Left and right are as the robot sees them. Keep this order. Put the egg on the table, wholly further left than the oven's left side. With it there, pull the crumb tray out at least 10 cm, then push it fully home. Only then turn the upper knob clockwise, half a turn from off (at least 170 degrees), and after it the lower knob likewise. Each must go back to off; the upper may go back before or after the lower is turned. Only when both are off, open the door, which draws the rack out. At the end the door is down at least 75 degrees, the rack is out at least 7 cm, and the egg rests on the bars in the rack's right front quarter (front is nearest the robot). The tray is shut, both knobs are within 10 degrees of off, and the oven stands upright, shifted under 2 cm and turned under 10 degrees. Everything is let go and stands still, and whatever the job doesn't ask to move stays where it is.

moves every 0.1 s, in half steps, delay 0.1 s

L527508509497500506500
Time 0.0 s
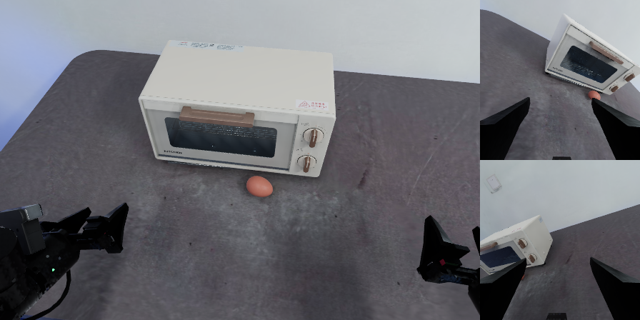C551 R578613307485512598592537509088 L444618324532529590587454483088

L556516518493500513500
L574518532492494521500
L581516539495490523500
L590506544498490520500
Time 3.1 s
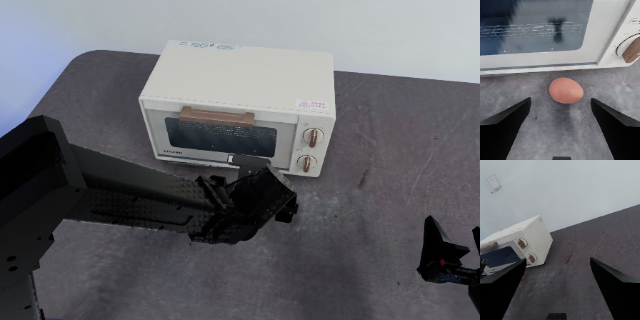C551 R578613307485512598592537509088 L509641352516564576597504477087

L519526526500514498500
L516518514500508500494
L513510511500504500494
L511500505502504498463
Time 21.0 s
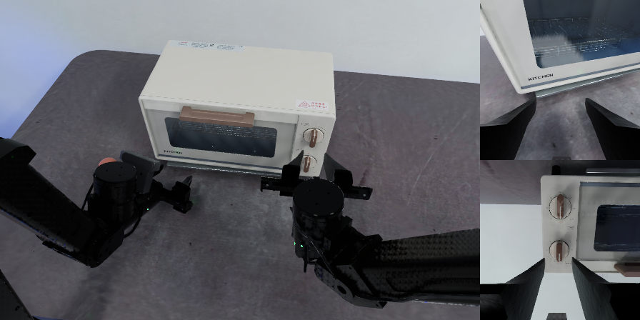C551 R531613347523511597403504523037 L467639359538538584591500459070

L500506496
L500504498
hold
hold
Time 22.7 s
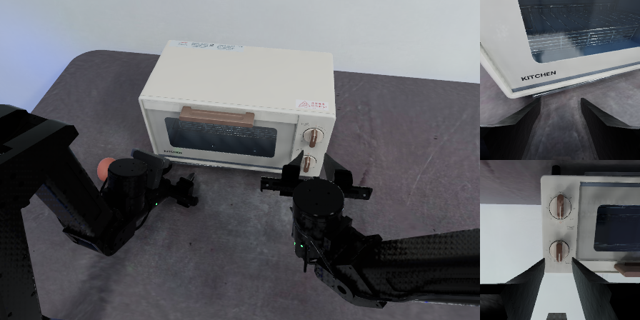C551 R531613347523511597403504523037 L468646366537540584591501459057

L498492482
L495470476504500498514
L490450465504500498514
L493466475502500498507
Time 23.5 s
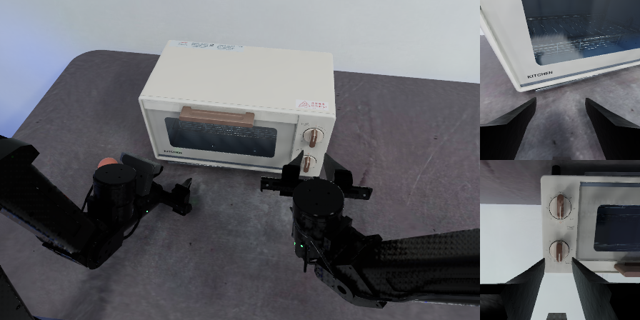C551 R531613347523511597403504523037 L467640359538538584591501458070

hold
R503500522500500500494 L476486487492490503500
R505500544500500500494 L452476471485482506500
R504500550 L441480465481480506500
R500500532500496498495 L432498472479480507500
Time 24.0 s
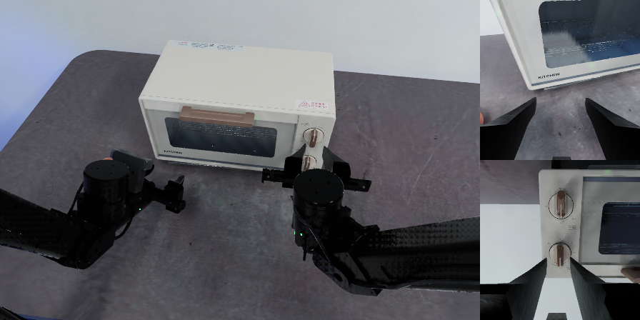C551 R532612353524511596403503524031 L461634355531543585594502465070

R498502518500496498495 L425502481479482507500
R497502512 L424500485481484506500
R499500508500498500482 L427500495484486504507
R498498504500498500482 L428500502486490504507
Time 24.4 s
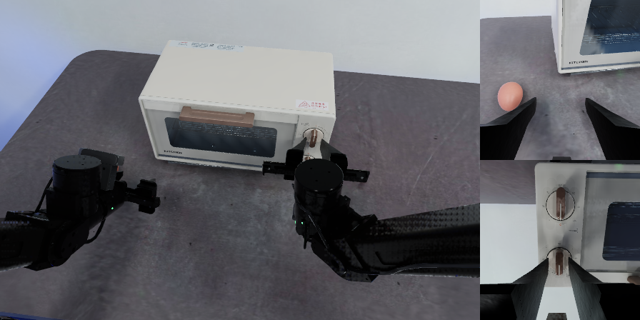C551 R533613356523511597403504523022 L448634353519553583597501477072

R498498502500500500492 L432500506488492503500
L456496505492496501500
R500498500504502518500 L466496504494496501500
R498498502506504532500 L466496506496496500500
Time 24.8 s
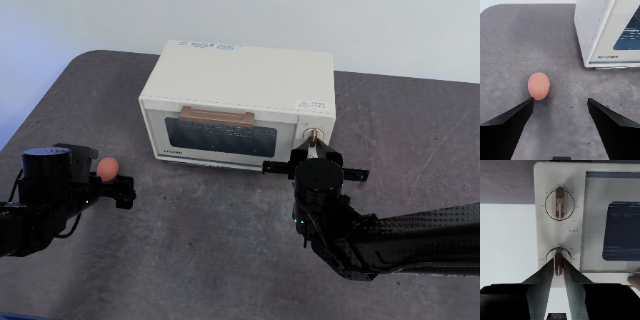C551 R532613356523511597403501523012 L435635354512560579599501484077

R498498502506504538500 L466496506496496502500
R500498500506504534500 L472494505
R498498500505504528500 L478494505498500500500
R498498500505502524500 L485494506
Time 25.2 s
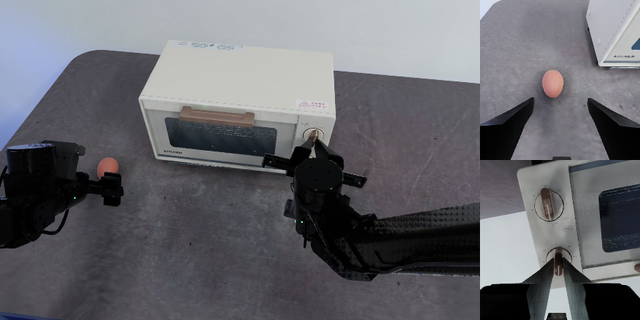C551 R533613356523513596405481525012 L429635354509562578599501488077

R500498502502502520500 L487494506498500500500
R498498502502502520500 L487494506
R500500500502502518500 L487496506498500502500
R500500500504502518500 L487496506
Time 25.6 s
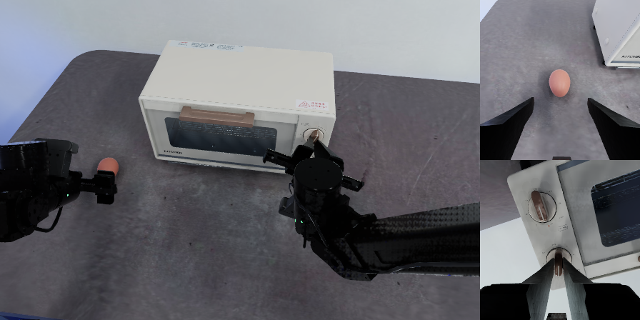C551 R533612356523514596408470527012 L426635355508564577599501489077

R498498502503502512500 L491494505
R500498500508506551500 L498494504
R500498500513512595500 L502492504
R500500502518514619500 L502492504
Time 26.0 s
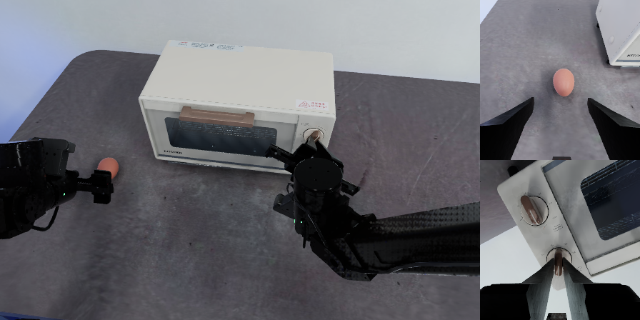C551 R535612356523517596422444528012 L425635355507564576599502489077

R500500500519516625500 L502492504
R500498500519516629500 L500492504
R500498500519516629500 L500494504
R500500500519516629500
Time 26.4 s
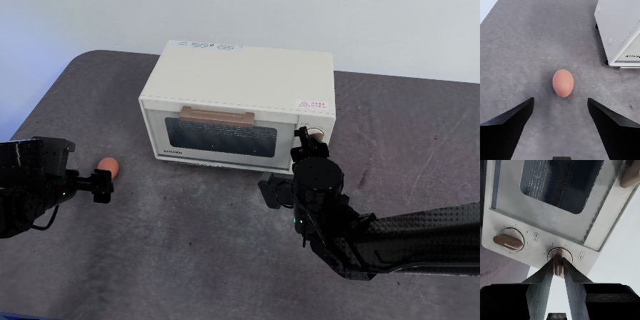C551 R537613355518522596487404524013 L425634355508564576599502489077

R500500500519516629500
R500500500519516629500
R500500500519516629500
R500500502519516629500
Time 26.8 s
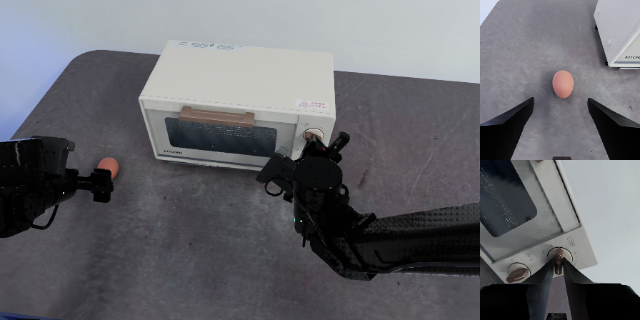C551 R539616355511522597562422511012 L425634355508564577599502488077

R498500502519514629500
R498500502519514629500
R500500502517514629500
R502500502512510581500
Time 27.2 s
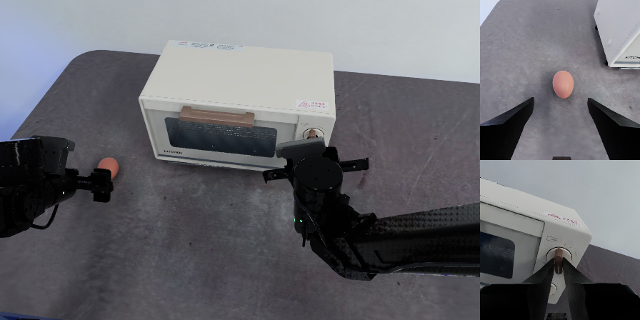C551 R538618354506517598599490496012 L425634355508564577599502488077

R502500502504504536500
R500500502501502510500
hold
hold
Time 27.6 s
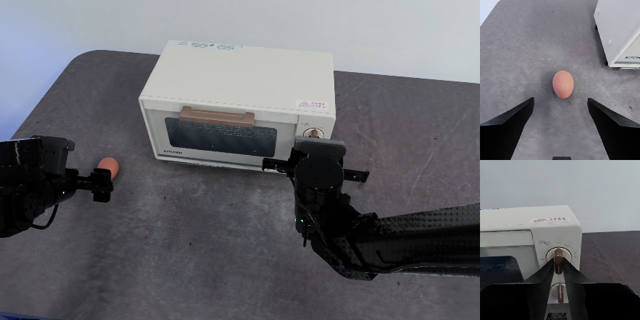C551 R537619354505516599600505494012 L425634355508564577599502488077

hold
R500500500493494457500
R500500500487488411500
R500500502482484381500
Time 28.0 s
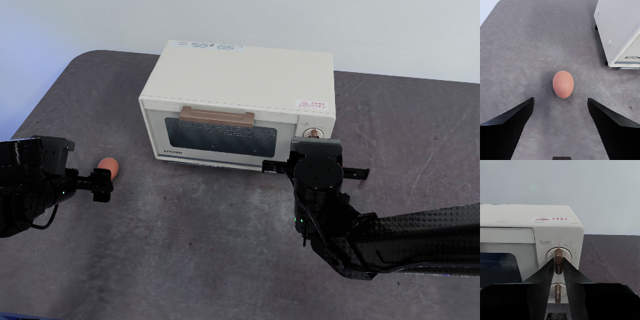C551 R538618354506518598598482497012 L425634355508564577599502488077

R500498500481484373500
R500500500481484371500
R500500500481484373500
R500500500483484373500
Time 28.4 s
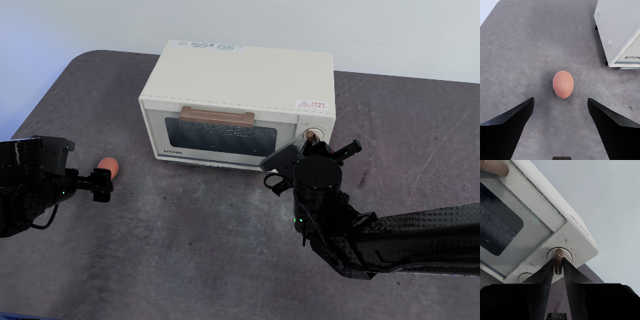C551 R539615355512523597556418513013 L425634355508564577599502488077

R500500500483484373500
R500498500481484373505
R500498500481484373500
R500500498481484373500
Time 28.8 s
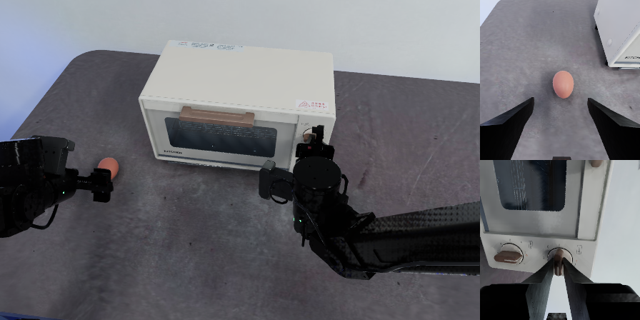C551 R537613355519522596480406526013 L425634355508564577599502488077

R500498498481484373500
R500498500483484373500
R500498500481482373500
R500498500483484373500
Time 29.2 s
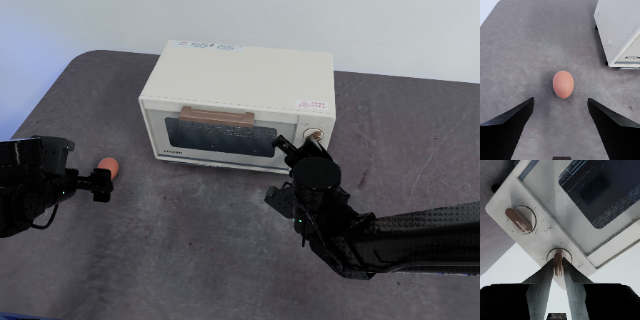C551 R534612356523516596417452528012 L425634355508564577599502488077

R502500500483484373500
R502498500488490419500
R500498500496496464500
R502498500499498490522
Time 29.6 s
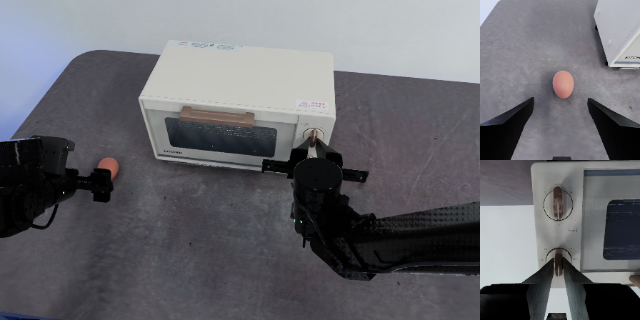C551 R532613356523511597403503523012 L425634355508564577599502488077

R500498500499498494522
R500498498500500498513
hold
hold
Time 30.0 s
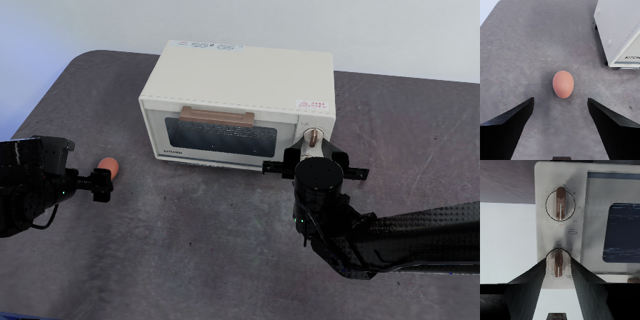C551 R532613356522511597403505522033 L425634355508564577599502488077

hold
hold
hold
hold
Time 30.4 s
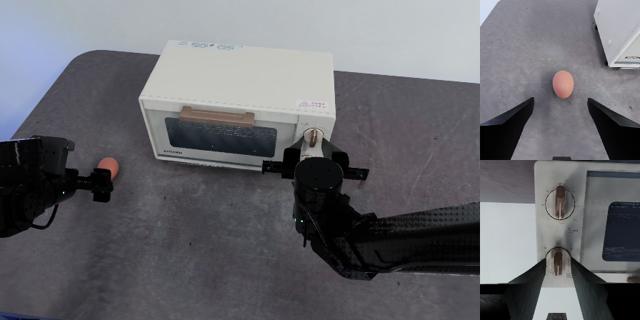C551 R532613356523511597403505522033 L425634355508564577599502488077

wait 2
R497516476496500500500
R492532453492500501500
R494554466488500503500
R499560490487502506500
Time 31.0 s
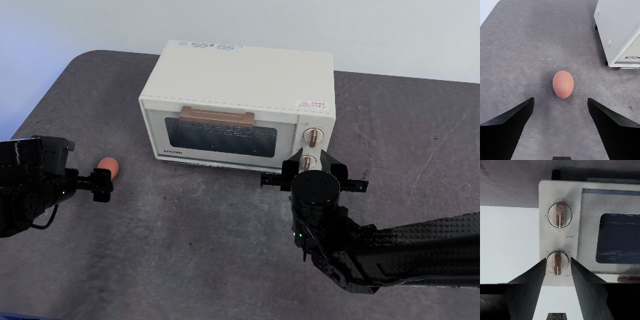C551 R531617351522514596403506522033 L425634355508564577599502488077

R502556500487502506500
R503544510489500505500
R502534516493500505500
R500528518495500505500
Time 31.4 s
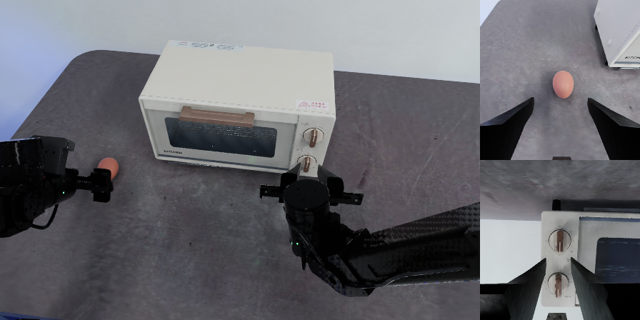C551 R532626352523522595403506523033 L425634355508564577599502488077

R500524514494498503500
R501520512
R501518510496498502500
R499514508
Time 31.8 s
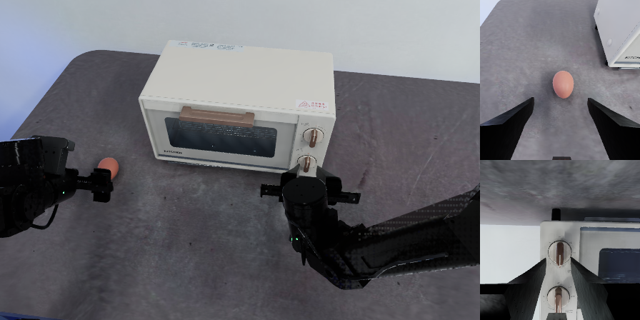C551 R532630354523525594403506522033 L425634355508564577599502488077

R499510512498500504493
R500508514498500502493
R501508512
R499508506498498502482
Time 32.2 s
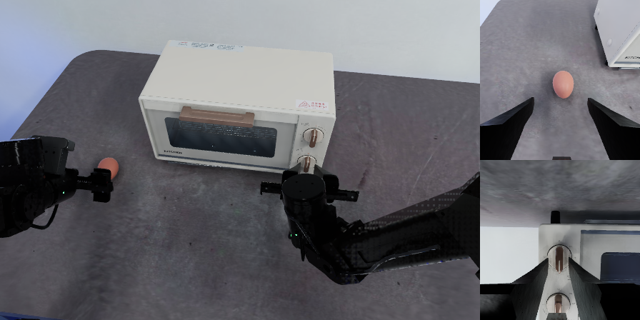C551 R532631356523525594403505523027 L425634355508564577599502488077

R498506502498498500482
R498504502500498500491
R500506500
R500504502
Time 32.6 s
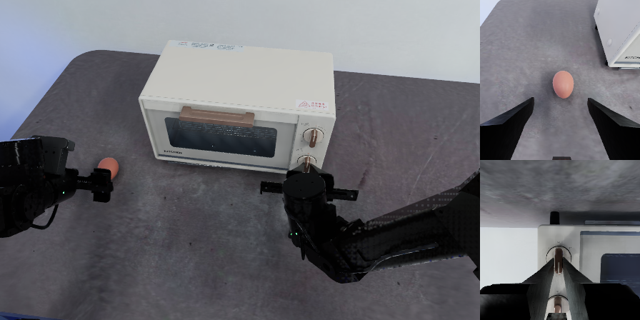C551 R532631356523526594403505522012 L425634355508564577599502488077

R500504502
R500504500505512544500
R500504500512526587500
R500504500516534615500
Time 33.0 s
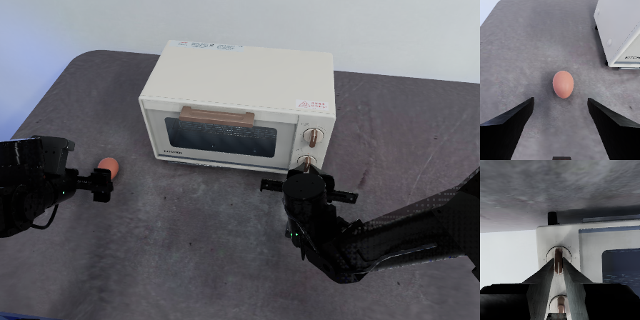C551 R533630356523527593406482529012 L425634355508564577599502488077

R500504500517534623500
R500504500517534625505
R500502500517534625500
R500502500517536625500
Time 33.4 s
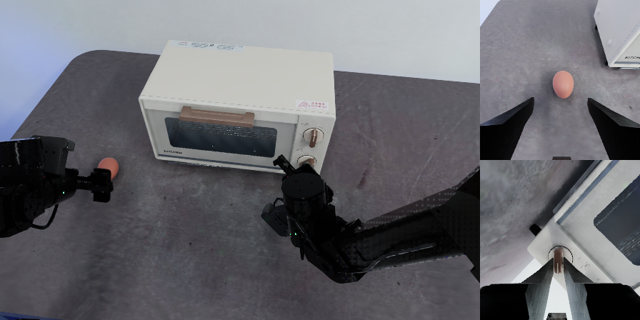C551 R536630356521534592452422540013 L425634355508564577599502488077

R500502500517536625500
R500500500519536625500
R500500500519536625500
R498498500519536627500
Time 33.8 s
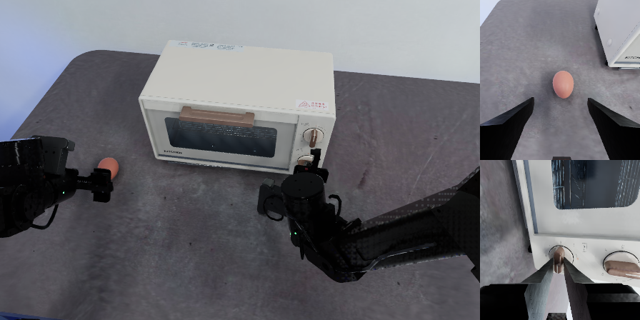C551 R539633355515538591528410533014 L425634355508564577599502488077

R498498500519536627500
R500498502519536625500
R500498502519536625500
R500496502519536627500
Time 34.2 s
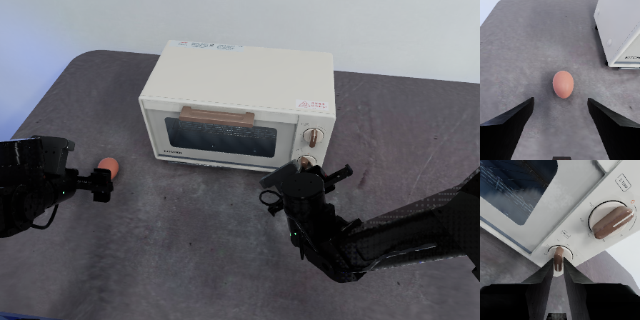C551 R538636354508536593588454510013 L425634355508564577599502488077

R500496502519536627500
R500496502514524581500
R500496502506510538500
R500496502503504512500
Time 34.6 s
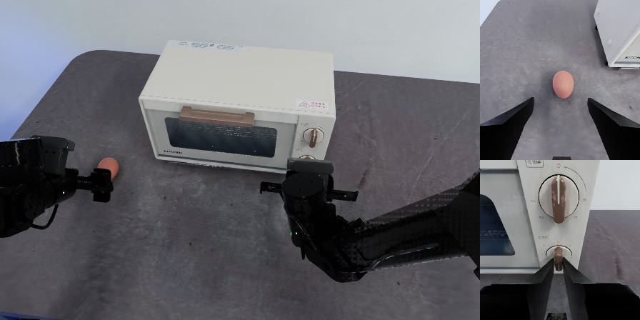C551 R537638353505532595600505494012 L425634355508564577599502488077

R500496502
R502496502
R502496502
R500496502
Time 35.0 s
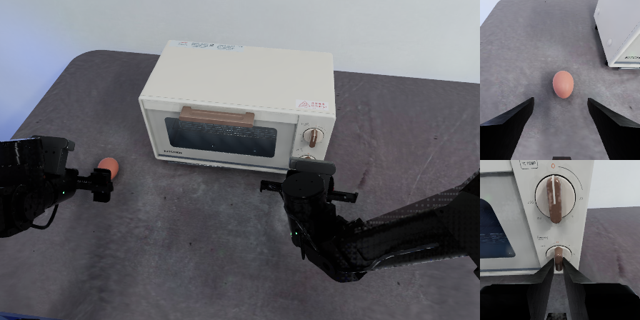C551 R537638353504532595600506493012 L425634355508564577599502488077

R502496502
R502496502
R500496502
R500496502
R502496502
R502496502
R500496502495488456500
R500496502488474413500
R500496502484466385500
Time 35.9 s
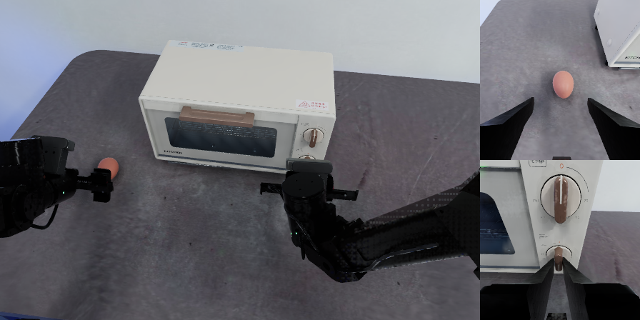C551 R538637354505534594599484500012 L425634355508564577599502488077

R500498502484464379500
R498498500483464377500
R498498500481464375500
R498498500481462375500
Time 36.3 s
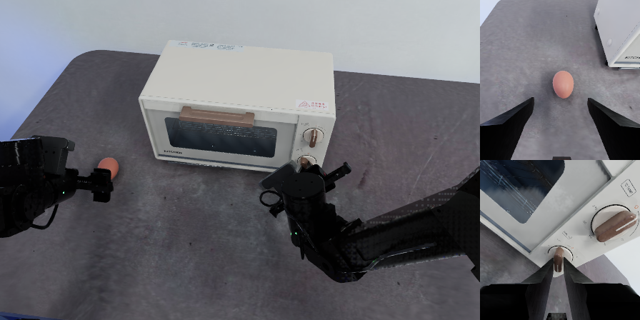C551 R539634354511537592566428522013 L425634355508564577599502488077

R498500500481462375500
R498500500481462375500
R498500498481464375500
R498500498480464378500
